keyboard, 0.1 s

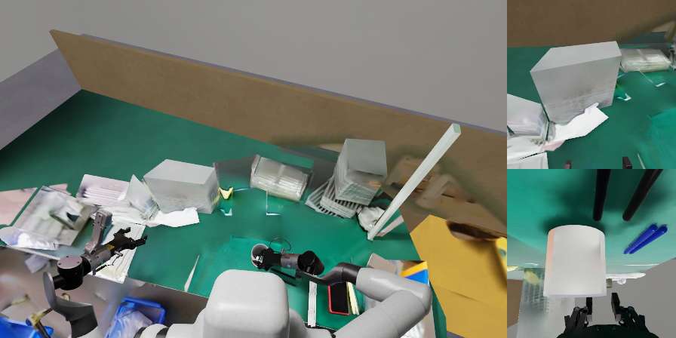R 29 1124 414, -76 59 27, -34 0 -94, 26. L -424 933 431, 34 58 74, 92 -3 -40, 71. Camera 1217, 1 78 62, 100 -1 0

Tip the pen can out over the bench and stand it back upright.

R> f2
